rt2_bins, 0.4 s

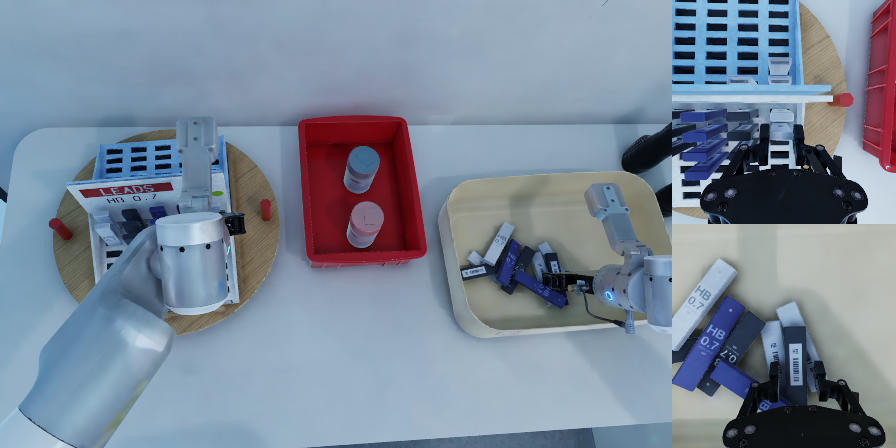R 527 -247 32, 33 2 -94, 6 -100 0, 31. L 583 292 143, 51 4 -86, 9 -100 0, 20. Camera 300 203 868, 35 -10 -93, -3 -99 10

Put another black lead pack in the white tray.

0 128 128 126 128 128 128 226 127 128 127 128 128 128 132
